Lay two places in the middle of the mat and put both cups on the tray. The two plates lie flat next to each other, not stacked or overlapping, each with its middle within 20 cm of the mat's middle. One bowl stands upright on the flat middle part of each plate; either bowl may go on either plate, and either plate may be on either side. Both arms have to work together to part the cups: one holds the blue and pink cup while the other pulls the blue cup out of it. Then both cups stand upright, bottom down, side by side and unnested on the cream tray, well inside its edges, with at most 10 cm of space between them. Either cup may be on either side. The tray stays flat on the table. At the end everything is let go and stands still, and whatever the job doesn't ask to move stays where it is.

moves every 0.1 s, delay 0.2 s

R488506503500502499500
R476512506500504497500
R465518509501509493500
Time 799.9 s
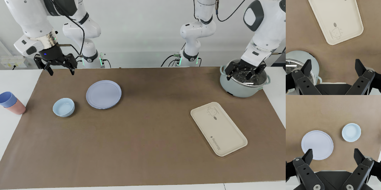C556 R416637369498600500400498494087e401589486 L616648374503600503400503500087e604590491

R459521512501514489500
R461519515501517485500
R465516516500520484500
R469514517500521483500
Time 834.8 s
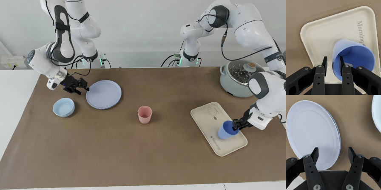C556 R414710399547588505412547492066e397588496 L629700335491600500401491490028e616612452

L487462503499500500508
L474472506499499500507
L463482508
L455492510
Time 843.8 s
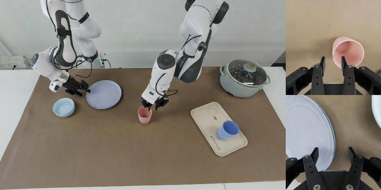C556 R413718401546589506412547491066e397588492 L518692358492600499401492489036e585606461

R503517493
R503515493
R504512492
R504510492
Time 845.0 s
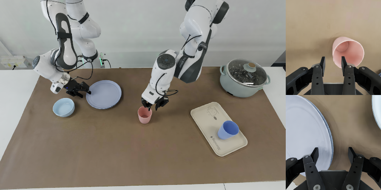C556 R414720400547588504412547491066e397588490 L518692358492600499401492489036e585606461

hold
R500494498 L499511501
R501488497 L498523502
R501488497 L498533503
R500489497 L498539503
R500490499 L498535501
R500491500 L498529499
R500491500 L498519498
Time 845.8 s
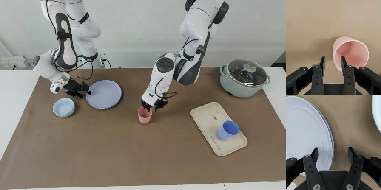C556 R414720399547588504412547491066e397588490 L518700360491600499401491490036e585606460

R500491500 L498512497
R499492500 L498508496
R498494501 L498506496
R498496502500500501460 L498506496
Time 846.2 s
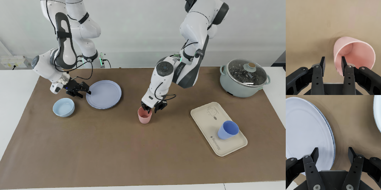C556 R415718398547588505412547491066e397588490 L518703360491600499401491490036e585607460

R498497503500500500460 L498506496
R499498503500500500460 L498505496
R499499503500500500460 L498503497
R498500502500500500472 L498501497
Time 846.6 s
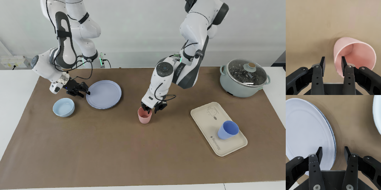C556 R415717398547588505412547491036e397588490 L518704360491600499401491490036e585607459

R498501502500500500483 L498499498
R498501502 L498497498
R499501502 L498498498
R500501502 L498499499
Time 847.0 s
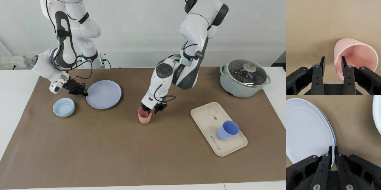C556 R414717399547588505412547491008e397588490 L517705360492600499401492490036e585608459

R500501502
hold
hold
hold
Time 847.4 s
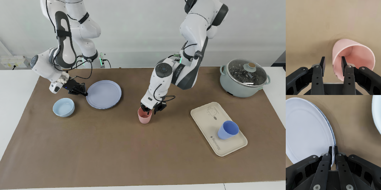C556 R414717399547588506412547492008e397588491 L517705359491600499401491490036e585608459

hold
R501502500 L501499501
R501503500
R501503499
R501503499
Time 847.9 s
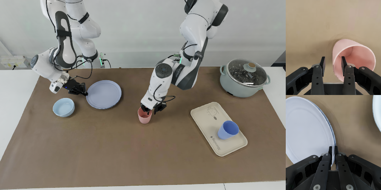C556 R414717400547588506412547492008e397588491 L517705359492600499401492489036e585608459

R501502498
R501502498
R501502497
R501502497
R501502497499500500492 L500500501500501500464
R501502498499500500492 L500500500500501500464
R502502498499500500492 L500500500500501500466
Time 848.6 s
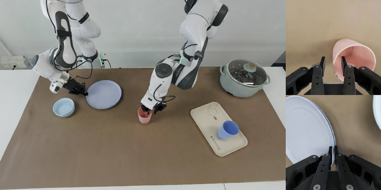C556 R414718399547588506412547492008e397588491 L517705359492600499401492489034e585608459

R502502499499500500495 L500500500500501500482
R502502499499500500495 L501500501500500500495
R502502499
R502502499
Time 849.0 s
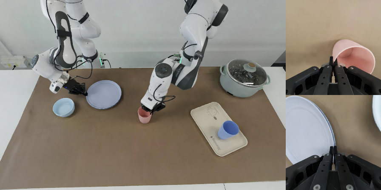C556 R414718399546588505412547491004e397588491 L517704359492600499401492490004e585608459

R502502499
R502502499
R502502499
R502502499
R502491499 L500492500
R502481499 L500484500
R502464499 L500470500
R501448499 L501457501
R501452501 L500461503
R499463502 L500471504
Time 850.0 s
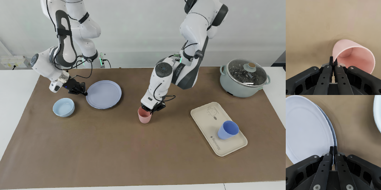C556 R415714399547588504412547490004e397588494 L517701358492600499401492489004e585608459

R497478503 L498484505
R496489504504501500496 L498492505
R495494504504501501496 L498495505
R495495502503501500496 L498495505
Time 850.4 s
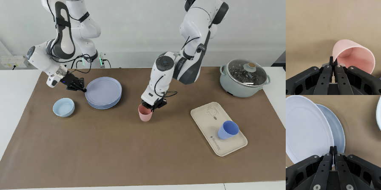C556 R416706399547588503412547489004e397587500 L518695358493600498401492489004e585607460

R497494499 L498495505
R499495498 L498495504
R500497498 L499495503
L500496502
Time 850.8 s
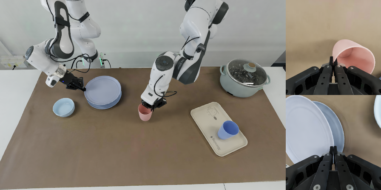C556 R414704399547588505412547491004e397587500 L517694359492600499401492490004e585606461

L500498501
hold
hold
L501502500
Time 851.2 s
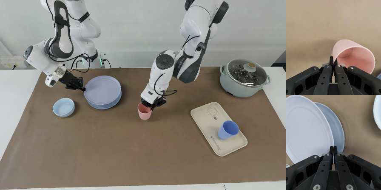C556 R414704399547588505412547491004e397587500 L517693359492600499401492489004e585606461

L501502500
L501502500
L501502500
L501502500
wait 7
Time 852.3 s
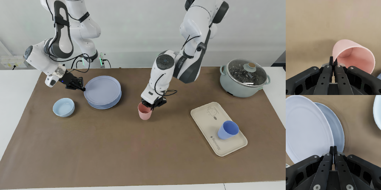C556 R414704399547588505412547491004e397587500 L517693360492600499401492490004e585606461

hold
R514501497 L513499499
R527502494 L526499499
R540502491 L540498500
R548502487 L548496501
R551503484 L550495503
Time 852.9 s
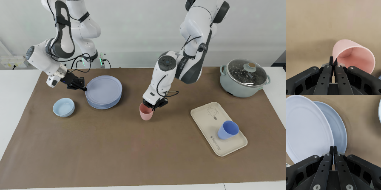C556 R419704399546588506412547490004e397587500 L522694359492600500401492490004e587605462

R551503482 L550494505
R551503481 L549494506
R551503479500502498496 L548495506
R551502478500502498496 L548495506
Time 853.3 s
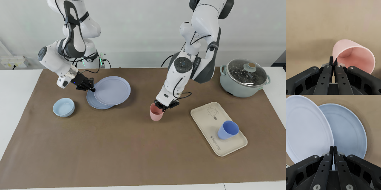C556 R433704397546589506412546489004e399587498 L537694358491600501401491490004e592602465

R552502478500502498496 L548495505
R552502478500503498496 L548495505
R553503478500503497496 L548495504
R553503479500503497496 L548495504
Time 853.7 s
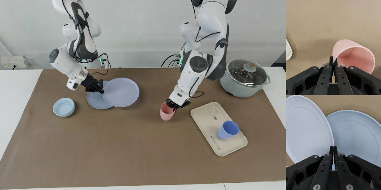C556 R447705394546589506412546489004e402588493 L551693359491600501401491490004e595599469

R553503479500502497496 L547495504
R554502479500502497496 L547495504
R555502478500502497496 L546495504
R556502478500503497496 L546495504
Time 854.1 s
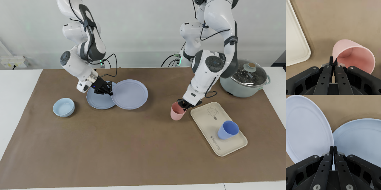C556 R461705391546589506412547489004e405589488 L566693359491600501401491490004e598597472

R556502479500503497496 L546495503
R556502479500503497496 L546495503
R556502480500502497496 L546495503
R556502480500502497496 L546494503
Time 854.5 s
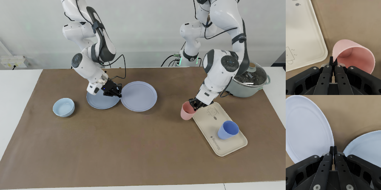C556 R475705388546588505412547489004e408590482 L580693359491600501401491490004e601596474

R556503479500502497496 L545494503
R556503479500502498496 L545494503
R556504479 L545494504
R556505479 L545496504
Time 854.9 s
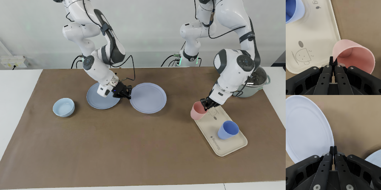C556 R489705385548588505413548490004e412593476 L594692359491600500401491490004e604595476

R555507480 L545497505
R553511480 L543502505
R549514481500501498496 L539505504
R539514483 L528506503
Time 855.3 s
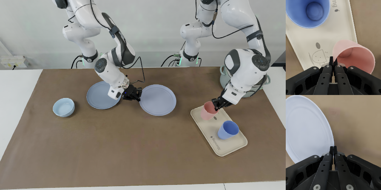C556 R505707381548588505413548490004e418597469 L610693360491600499401491490004e607595476

R530518485 L518511501
R522519487 L511515499
R519519489 L507517497
R517516491 L506517496
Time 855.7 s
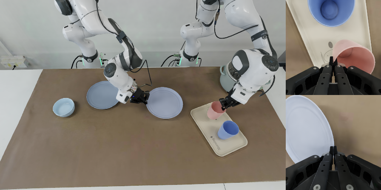C556 R511711379549587506413549490004e421601464 L617695361491600500401491489004e608595476

R516513492 L506516495
R514511493 L505514494
R512510494 L504513494
R510511494 L502512494
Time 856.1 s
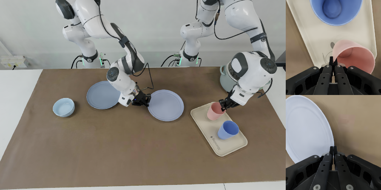C556 R513716378549587506413549490004e423603461 L618699362492600500401492489004e608596475

R510511494 L502512494
R510510494 L501510494
R510507494 L501507494
R510504495 L501505494
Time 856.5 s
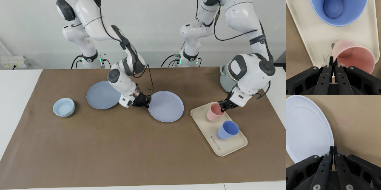C556 R513718378548587506413548491004e424604460 L618702362491600500401492489004e609596474

R510503495 L501503494
R510503495 L501503494
R508502495 L501503495
R505502496 L501502496
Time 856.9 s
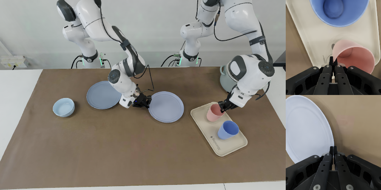C556 R514719378549587505413549491004e424605459 L618703361492600499401492489004e609596474

R502501497 L500501497
L500500497
R498499500 L499499498
R498499500 L499498498
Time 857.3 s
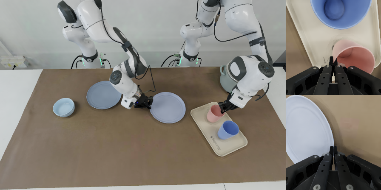C556 R516720377549587505414550491004e425606458 L619704361492600499401491489004e609596474

R498499501 L499498498
R499499502 L499498498
R499499502 L500499498
R499499502
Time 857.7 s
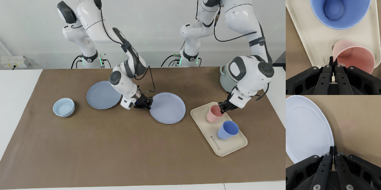C556 R516720376550587505414550491004e425606457 L618703361492600499401492490004e609597473

R499499502
R499499502
R499499502
R499499501
R499499501
R499499501
R499499501
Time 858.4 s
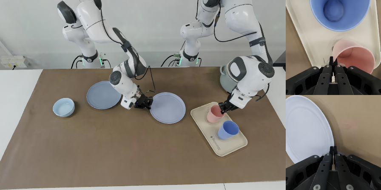C556 R516719376550587505414550491004e425606457 L618703360492600499401492490004e609597473

R499499501
R499499501
R499499501
R499499501
R499499501
R498498501500500500516 L500499501501500500524
R498498501500500500516 L500498501500500500524
R497497501500500500516 L500497500500500500523
R496497502500500500506 L500496500500500500511
R489488502 L501484501
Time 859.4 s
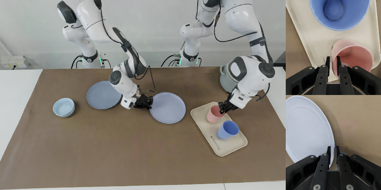C556 R516719376550587504414550490020e424605458 L618703360491600499401491490028e609597473

R481479502 L503473501
R469478506 L503462505
R458480509 L503455511
R451487513 L502455521
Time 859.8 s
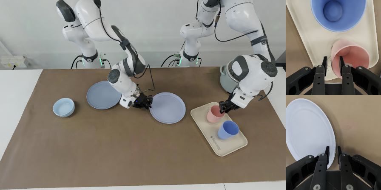C556 R513714375550586504414550490020e422603460 L619698359491600500401491490027e609596474

R449493516 L500457530
R450496517 L499461538
R451498517 L498465543
R452499517 L498470548
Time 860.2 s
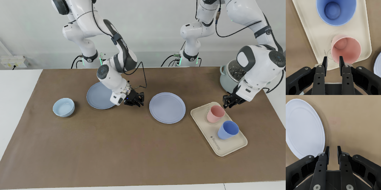C556 R499710377549587504414549490020e417598466 L619685363491600500401491490027e607594480

R453499517 L497473551
R453498517 L497474552
R453497516 L497474552
R453497516 L499483542
